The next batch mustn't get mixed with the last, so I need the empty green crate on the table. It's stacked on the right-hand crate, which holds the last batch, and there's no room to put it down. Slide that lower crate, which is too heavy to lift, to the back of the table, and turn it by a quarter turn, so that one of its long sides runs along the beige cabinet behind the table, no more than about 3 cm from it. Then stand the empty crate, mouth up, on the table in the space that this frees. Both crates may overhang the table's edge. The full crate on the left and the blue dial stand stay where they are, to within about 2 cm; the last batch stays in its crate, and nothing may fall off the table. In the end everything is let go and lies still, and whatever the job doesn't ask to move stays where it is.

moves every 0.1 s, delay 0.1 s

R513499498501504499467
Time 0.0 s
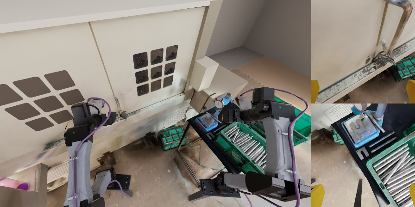C549 R604638343501588547600499499093 L428640352503557582600502496093

R526497496501509499467
R545495493502515498482
R557493491503519497500
R566490490504521495500
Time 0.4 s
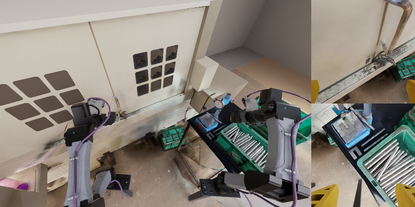C549 R616638340509588546599498483060 L428640352503557582600502496093

R572487491506522494500
R576483491507522493500
R578482491508522492500
R578482491508521491500
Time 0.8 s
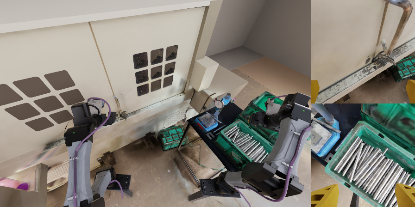C549 R636637335523587543591496459060 L428640352503557582600502496093

R578482490508521491500
R580481489508520490500
R581479489508520490500
R579480488508520490500
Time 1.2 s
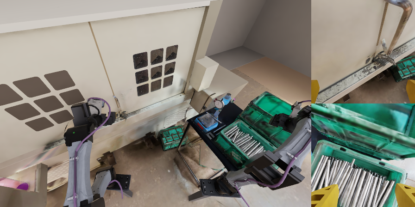C549 R660635329537584539578494438060 L428640352503557582600502496093

R576480488509520490500
R568482488509518491500
R562482489509517491500
R552482491508514492500
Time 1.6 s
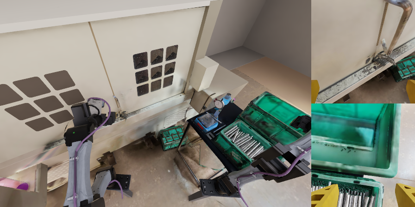C549 R682633324549580535564494424060 L428640352503557582600502496093

R545483493507513493500
R530485496505509494500
R519487497504506495500
R510489498503504495500
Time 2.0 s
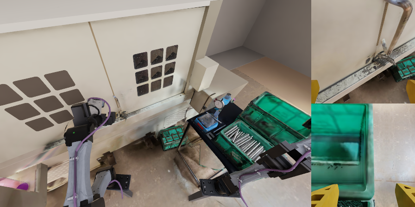C549 R693632322555577533556496417060 L428640352503557582600502496093

R509489498503503495500
R509489498502503495500
R508490498502503496500
R507490498502503496500
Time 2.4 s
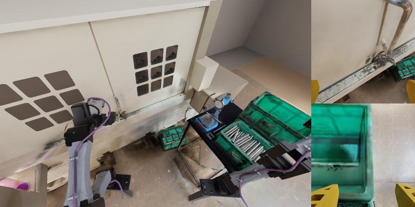C549 R694632322556576534556496417060 L428640352503557582600502496093

R507490498502502496500
R507490498502502496500
R507490498502502496500
R507490498502502496500
R507490498502502496500
R507491498502502496500
R505492499502502497500
R503494500
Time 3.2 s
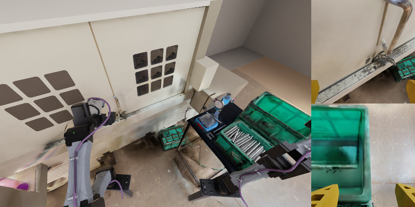C549 R695630322558574534554496416060 L428640352503557582600502496093

R502495500
R502496500
R501497500
R501498500
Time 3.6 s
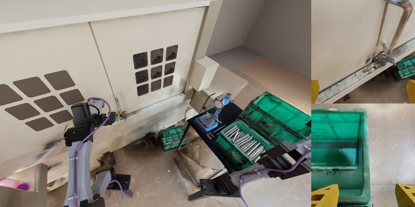C549 R695630322558574534554496416060 L428640352503557582600502496093

R501498500
hold
R501499500
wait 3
R509518503497500504495
R517536506495500509495
R522553508493499513500
R521562508492499516500
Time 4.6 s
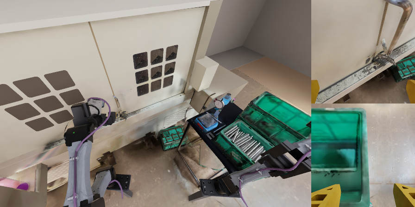C549 R699634323556576533554496416056 L428640352503557582600502496093

R513559505492499516500
R508551504493499514500
R502543502494499513500
R499539501494499513500
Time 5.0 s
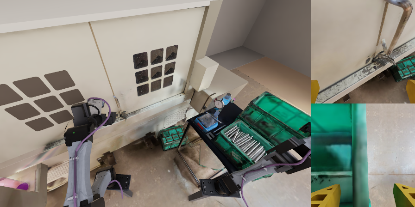C549 R706651326546584528554499416056 L428640352503557582600502496093

R495528499495499510488
R492519498496499508488
R489511497496499507494
R488512498497498507500
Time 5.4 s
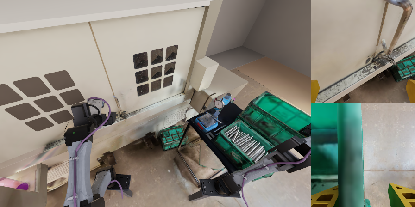C549 R708657326543587526553499415044 L428640352503557582600502496093

R488511498497498507500
R489512499497498507500
R489506499498498506486
R489500499498498504486
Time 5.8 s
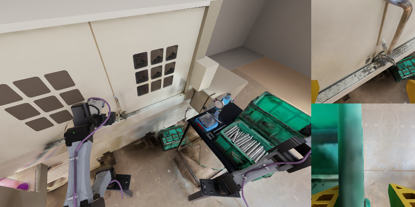C549 R708657326542587526553499415041 L428640352503557582600502496093

R489501499498498504462
R490503499498498505469
R491503497498499504488
R492503497498499504491
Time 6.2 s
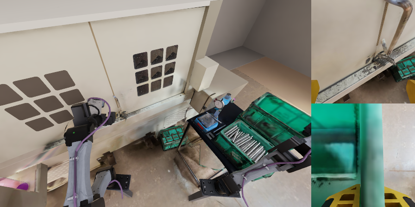C549 R707656327542587526554499416010 L428640352503557582600502496093

R492504497498499504490
R492504497498499504490
R493486503503499500490
R494468508509499496490
R493452512513498493490
R492438517518497489490
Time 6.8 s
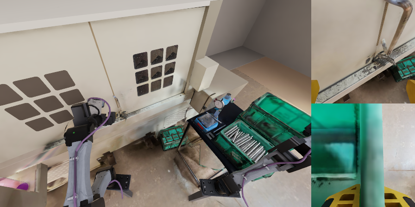C549 R707655326543587525554498416010 L428640352503557582600502496093

R487433516519497488490
R483430514519496488490
R479425512520496487490
R476419511520496485490
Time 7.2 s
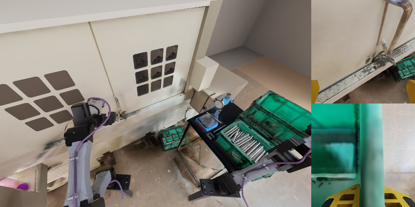C549 R707650326546585526553497416010 L428640352503557582600502496093

R477425512520496487490
R480435513519496489490
R484448515517495492490
R487456515516495493490
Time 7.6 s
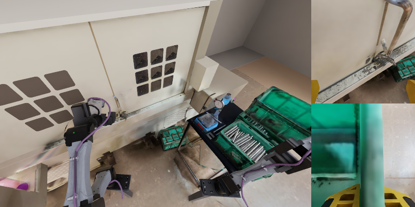C549 R705642325551581529553496415010 L428640352503557582600502496093

R487457515516496494490
R487457516516496494490
R487457515516496494490
R487457515516496494490
R487457515516496494490
R487457516516496493490
R487457516516496494490
R488459515516495494490
R488460515515495494490
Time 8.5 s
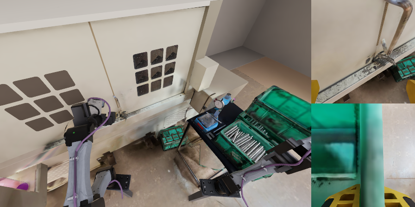C549 R705640325552580529553497415010 L428640352503557582600502496093

R488462514514495494490
R488463513514496494490
R489463513514496494490
R489463513514496494490
R489464513514496494490
R489464513514495494490
R489464513514495494490
R489464513514495494490
R489465513513496494490
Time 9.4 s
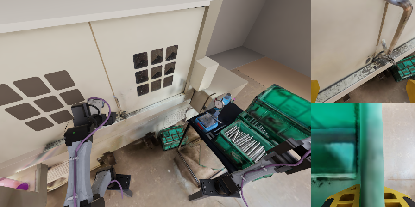C549 R704640326552580531553498415010 L428640352503557582600502496093

R489465513513496494490
R491467513513496495490
R493473513512496496490
R494476513511496496490
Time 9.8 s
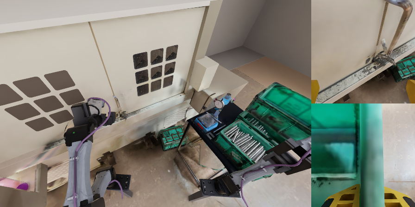C549 R703637326553578533554499416010 L428640352503557582600502496093

R495477512510496496490
R495477512510496496490
R495477512510496496490
R495477512510496496490
R495477512510496496490
R495477511510496496490
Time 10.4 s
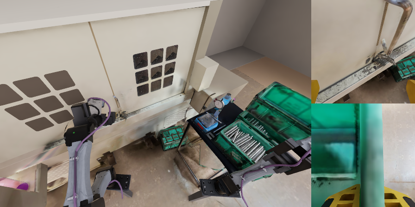C549 R703636326553578534554500416010 L428640352503557582600502496093

R496478510509497496490
R498483508506498496490
R501489506504499497490
R502494505503499498490
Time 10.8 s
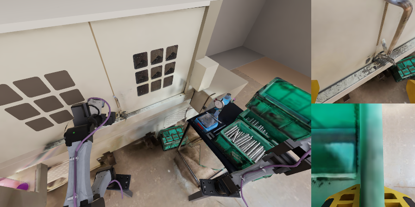C549 R701632328554575539556504417010 L428640352503557582600502496093

R502496504503499499490
R501496504503499499490
R501496504502499499490
R502496504
R502496504
R502497504
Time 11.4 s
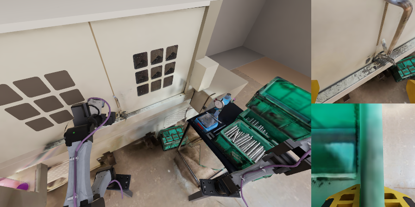C549 R701631328554574540556504417010 L428640352503557582600502496093

R501500504
R501502504
R501503504
R501503504
R494506494498495501490
R487510485495491502490
R473515472490484503490
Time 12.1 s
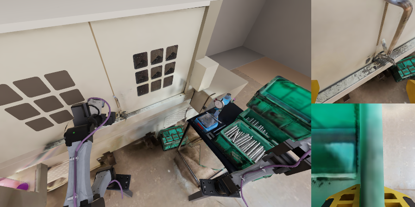C549 R701630327555573540556503418010 L428640352503557582600502496093

R461520463486479504490
R444524462484472506490
R430530464484467509490
R416533473486463510490
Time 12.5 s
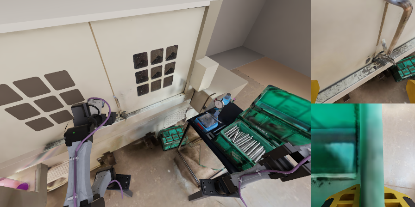C549 R692630315551576540567493426010 L428640352503557582600502496093

R407535481489461512490
R402534492492461513490
R400533499496461514490
R400534507498464516490
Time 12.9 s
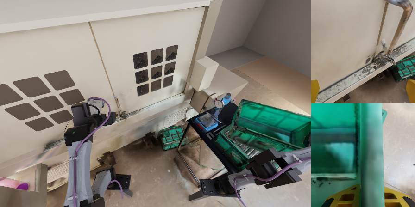C549 R669632308541580545586484451010 L428640352503557582600502496093

R400536511500466518490
R402538516500469520490
R402538520500469522490
R403540521499471525490 L513502500498504500467
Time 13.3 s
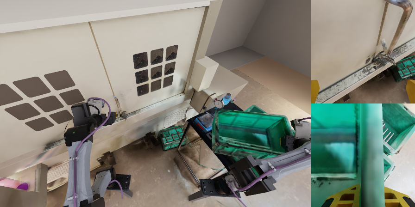C549 R642635312528578556596480480010 L428640352503557582600502496093

R405541519498473526490 L525504500497508500467
R408544517494475528490 L543504498494514501482
R411546515490477529490 L553503495492517502500
R418550515486480527490 L561497493490520503500
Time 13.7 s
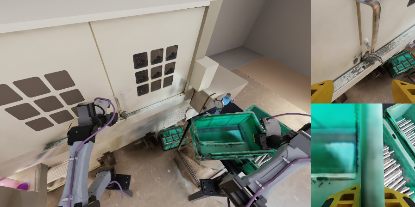C549 R620640319508577563599484506010 L438641352513559579598503482060

R427554514481483524490 L563491492490521504500
R440558513478487517490 L563487492489521505500
R452559513476490510490 L562486490489521506500
R464558511477494503490 L562486489489521507500
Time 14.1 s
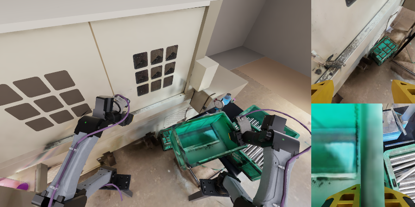C549 R596649327481579558594498534010 L462638351532567566588504453060

R471556510478495499490 L562487488489521508500
R479553507479497496490 L563488486489521508500
R484550505480498495490 L563491486489520509500
R492541500483500496490 L563500484489520510500
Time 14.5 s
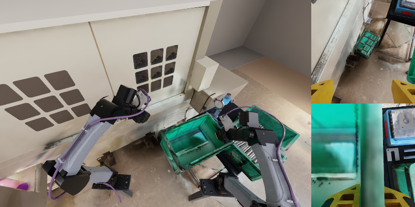C549 R585658332476584548590500543010 L486632348544575549572504430060

R497534496485501497490 L563505483489520511500
R501530492486501498490 L559513483490518511500
R500529491485500499490 L556517484491517510500
R498529489485499499490 L545523485492514509500
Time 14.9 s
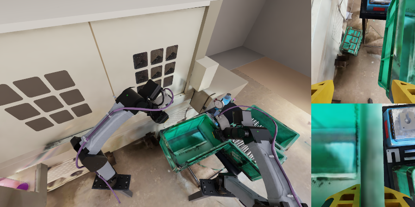C549 R584660334479585548591499542010 L510632345548582532554502416060

R498529488485499499490 L539525487494512508500
R498529488485499499490 L527525490495509506500
R498529488485498499490 L522524493497507504500
R498529488485498499490 L512515496498505502500
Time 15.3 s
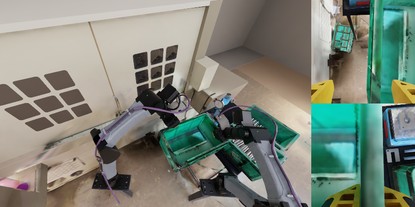C549 R584661334479585548591499541010 L523640342544587522544500410060

R498529488485498499490 L508510497499503501500
R498529488485498499490 L506508498499503501500
R498529488485498499490 L505508498499503501500
R498529488485498499490 L505508497499503501500
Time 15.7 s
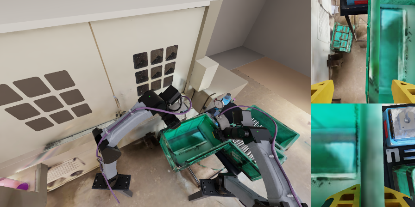C549 R584661334479585548591499541010 L524641342544587522543501410060

R498525489486498499490 L505508497498503501500
R499517490490499499490 L505506497498502501500
R499509490493499500490 L505506497
R499506490495499500490 L504506497
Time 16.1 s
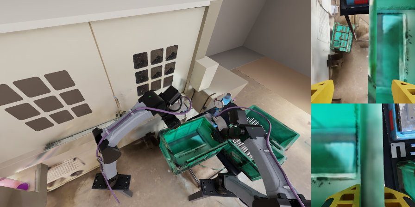C549 R584666334479589541591502542010 L524642342544587522543501410060

R499506490495499500490 L505506497
R499506490495499500490 L505506497499502501500
R499505491495499500490 L504506497
R499505491495499500490 L504506497
R499505491495499500490 L504506497
R499505491495499500490 L504506497498502501500
R499505491495499500490 L504506497
R499505491495499500490 L504506497
R499504492496499500490 L504506497
R499503494497499500490 L504506497
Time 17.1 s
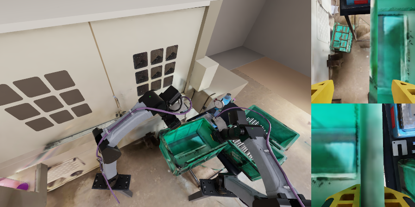C549 R584667332479590538591503542010 L524642342544587522543501410060

R499502497 L504505497
R500501498 L503504497
L502502498
L501500498
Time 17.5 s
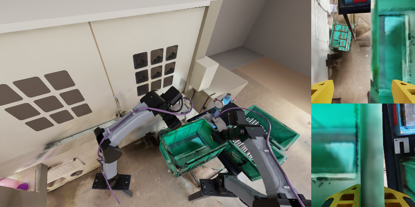C549 R584667332479591537590504542010 L525643342544588520542500409060

L500500498
L500500498
L500500498
L500500498
L500500498
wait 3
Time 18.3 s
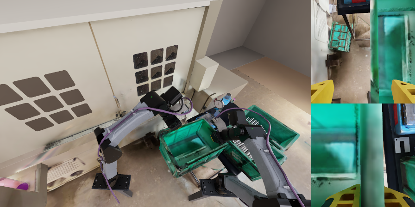C549 R584667331479591536590504543010 L525643341544588520541500409060

hold
L511517499498500500495
L523535500496500500495
L530549499495500500500
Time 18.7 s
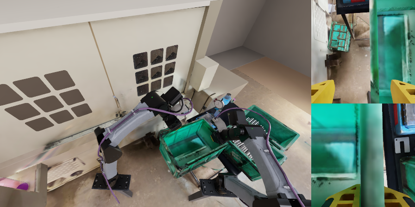C549 R584667331479591536590503543010 L526646341543588518541499409057

L535551501495499498500
L531547505496498497500
L528542508496497495500
L523535509497496495500
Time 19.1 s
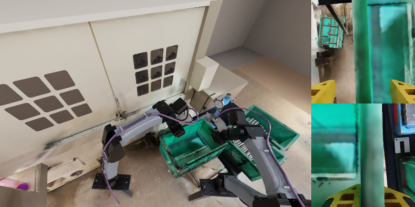C549 R584667331479591536590503543010 L534665339540591511538494408056

L520531508497496495500
L515519506498497496488
L511509504499497496488
R497498501 L507505504500497498494
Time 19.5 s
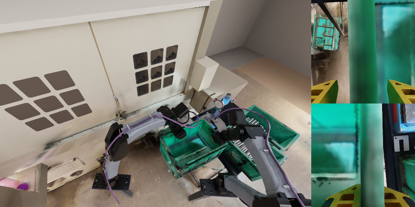C549 R584668331481591536590503543010 L538672340542590509539491408047

R497497501 L504505503499497499500
R497497501 L503505502
R497497501 L502505501
R497497501 L501499501499497500486
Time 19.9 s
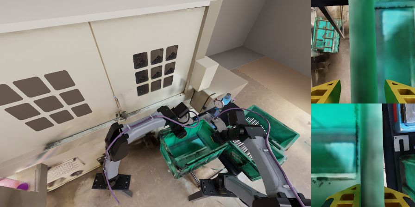C549 R584668331481591535590503543010 L538672341544589510539491408044

R497497502 L500492500499497499486
R498497501 L500492500499497499462
R498497501 L500493500500497499469
R498498501 L499493501500497500488
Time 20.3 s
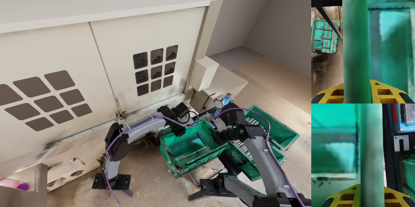C549 R584668331481591535591503542010 L539671340545589509539489409010

R497498501 L498494503501499500492
R497498501 L498494503501499500492
R497498501 L498494503501499500492
R498497501 L498494503
R498497501 L498494503
R498498501 L498494503
R497497501 L498494503
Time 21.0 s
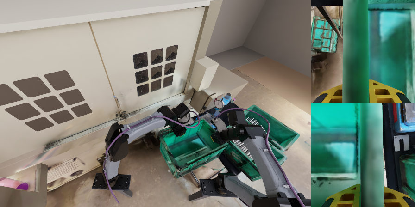C549 R584668331480591535591503542010 L539671340544589509540489409008

R497498501 L498494502
R498498501 L499495502
R499498501 L500496502
R499498502 L501496502
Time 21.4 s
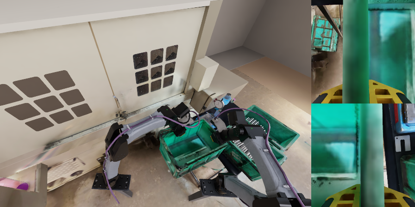C549 R584668331480591535590504542010 L539671340544589509540489409008

R499498501 L501496502
R500498502 L501496502
R500498502 L501496502
R500498502 L501496502
R499498501 L501496502
R499498501 L501497502
R500498501 L501497502
R500498502 L501497502
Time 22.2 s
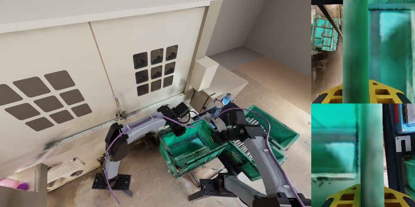C549 R584668331479591535590504543010 L538671340543590509541490409008

R500498501 L501497502
R500498501501500500540 L501497502
R500498502501500500540 L502497502
R503499502501500498534 L502497501
R510501502501501494507 L505495500500499497492
R513502503501502491500 L507494500499499496492
